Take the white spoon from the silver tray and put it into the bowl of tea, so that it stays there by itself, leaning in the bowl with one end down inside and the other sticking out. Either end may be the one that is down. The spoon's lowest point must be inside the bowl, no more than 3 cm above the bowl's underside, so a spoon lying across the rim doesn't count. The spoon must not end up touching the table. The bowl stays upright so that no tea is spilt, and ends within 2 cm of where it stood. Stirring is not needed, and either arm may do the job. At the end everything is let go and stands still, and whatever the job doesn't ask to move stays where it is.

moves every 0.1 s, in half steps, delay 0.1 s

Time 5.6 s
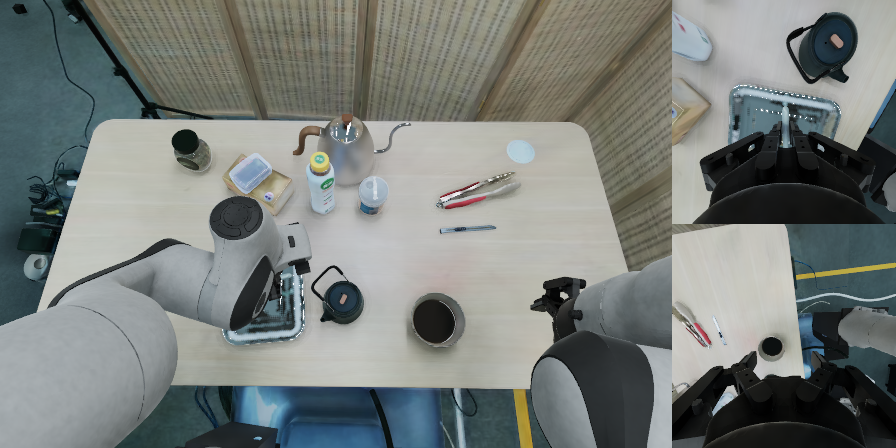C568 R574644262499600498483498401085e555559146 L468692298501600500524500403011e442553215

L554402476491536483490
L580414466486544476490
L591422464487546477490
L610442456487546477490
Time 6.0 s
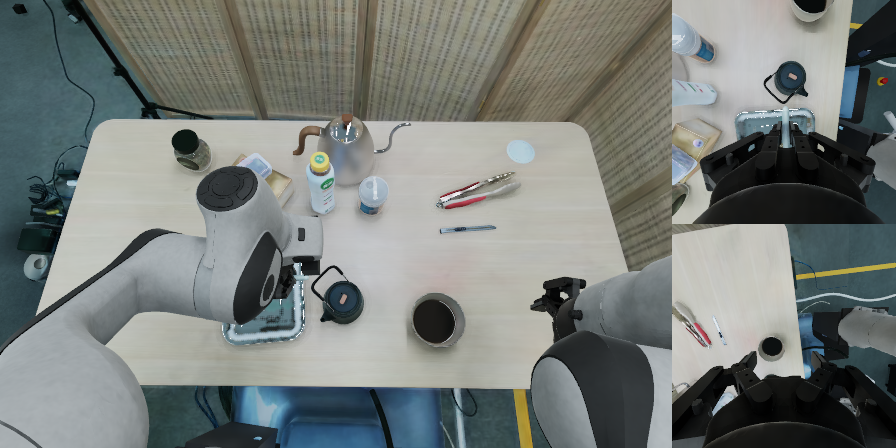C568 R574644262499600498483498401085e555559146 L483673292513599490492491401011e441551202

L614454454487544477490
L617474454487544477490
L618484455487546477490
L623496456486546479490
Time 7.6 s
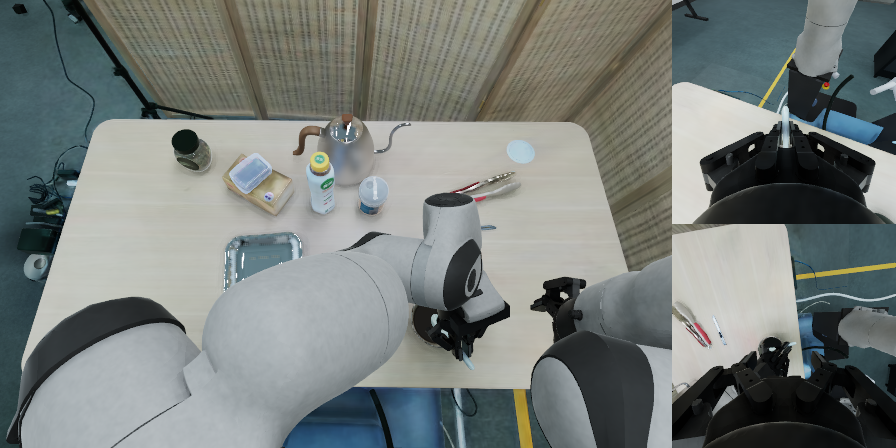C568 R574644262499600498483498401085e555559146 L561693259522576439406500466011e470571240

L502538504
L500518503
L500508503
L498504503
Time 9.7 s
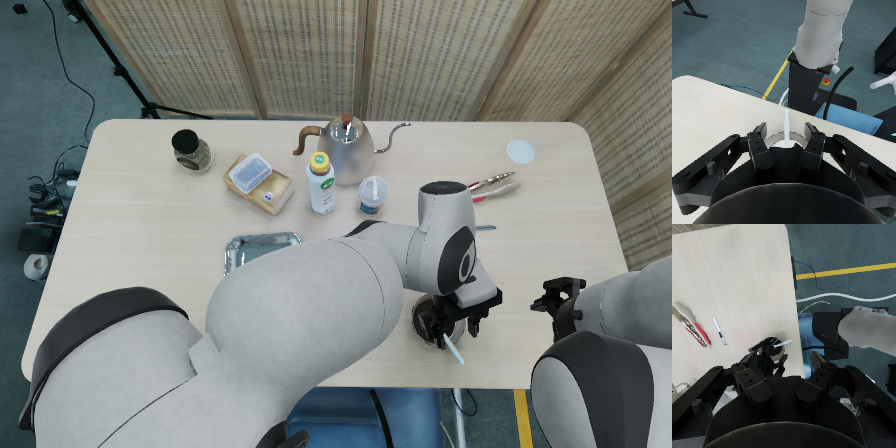C568 R574644262499600498483498401085e555559146 L558688268522577440406500466070e469571242

L476420560500500500515
L477424556498500499506
L480440542
L483450535
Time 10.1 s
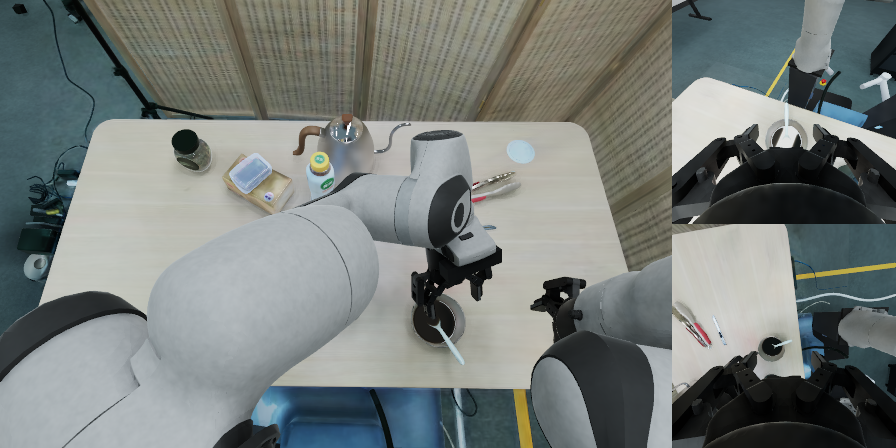C568 R574644262499600498483498401085e555559146 L554672280522576440406500465085e465569242

L493474515
L499492502
L498502496
hold
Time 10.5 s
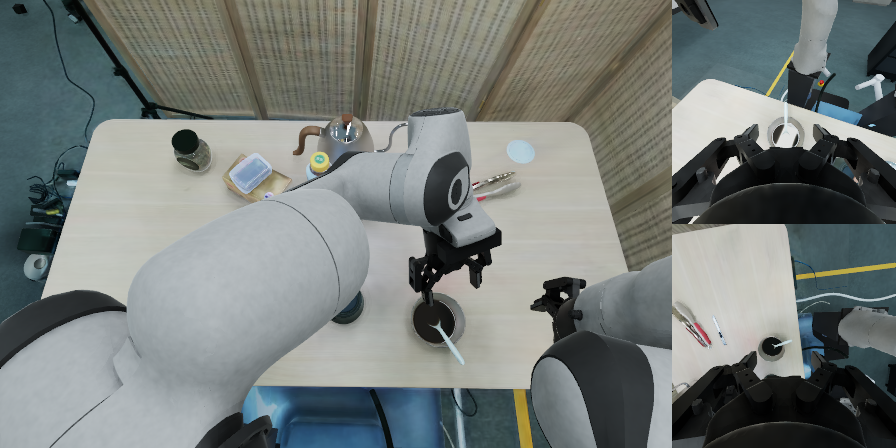C568 R574644262499600498483498401085e555559146 L553670282522576439406500466085e464569242

hold
hold
hold
hold
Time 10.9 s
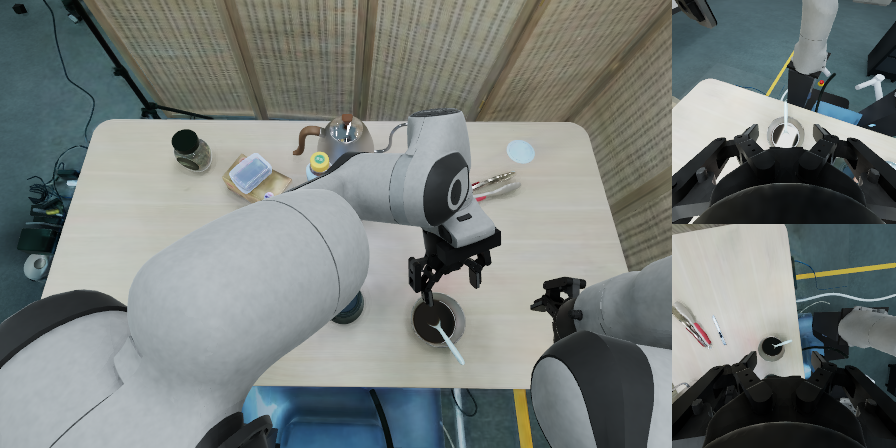C568 R574644262499600498483498401085e555559146 L553669282522576439406500466085e464569242

hold
hold
hold
hold
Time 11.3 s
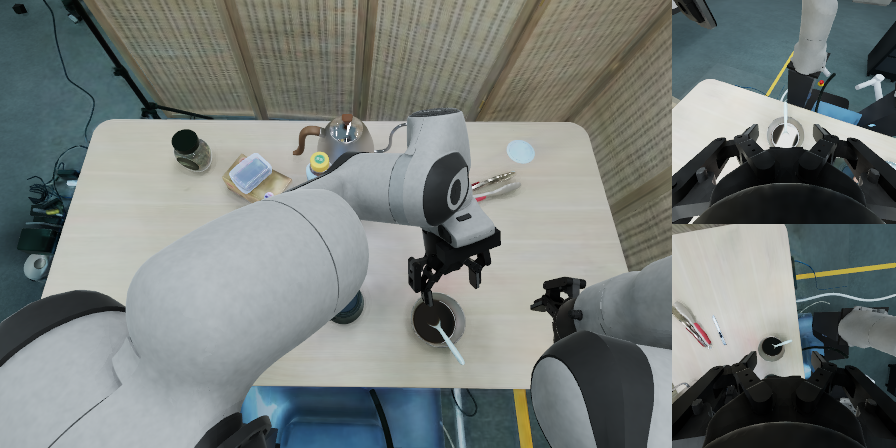C568 R574644262499600498483498401085e555559146 L553669282522576439406500466085e464569242

hold
hold
hold
hold
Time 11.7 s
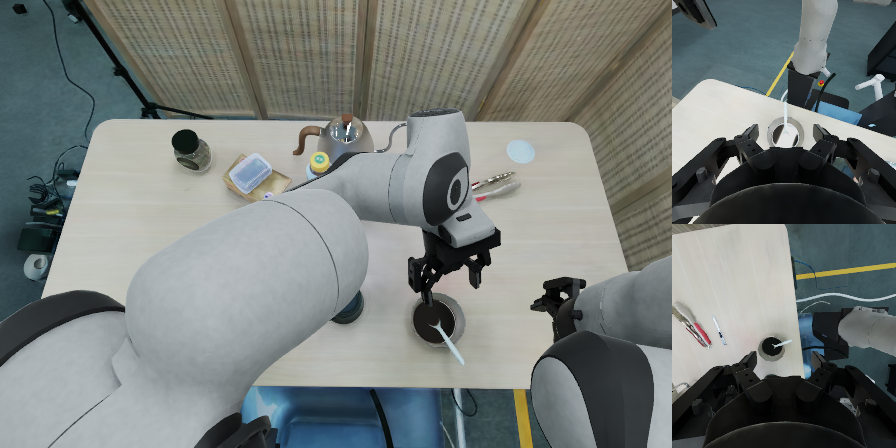C568 R574644262499600498483498401085e555559146 L553669282522576439406500466085e464569242

done
